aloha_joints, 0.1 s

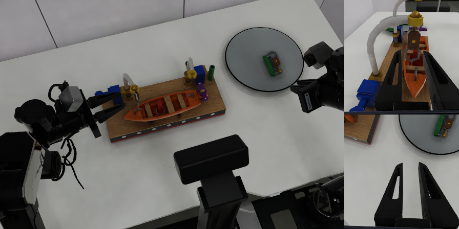R joints 8 66 -58 37 5 -5, 231 -293 187, 68 19 -71, 26 -97 0, 20. L joints -13 114 -32 -82 -67 1, 328 105 148, 17 -99 0, -99 -17 0, 28. Camera -105 101 902, 43 -13 -89, -28 -96 0
[-0.229, 1.984, -0.563, -1.432, -1.178, 0.023, 0.30, 0.141, 1.160, -1.015, 0.645, 0.095, -0.089, 0.21]

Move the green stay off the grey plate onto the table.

[-0.218, 1.915, -0.593, -1.270, -1.103, 0.027, 0.30, 0.139, 1.199, -0.993, 0.582, 0.073, -0.078, 0.34]
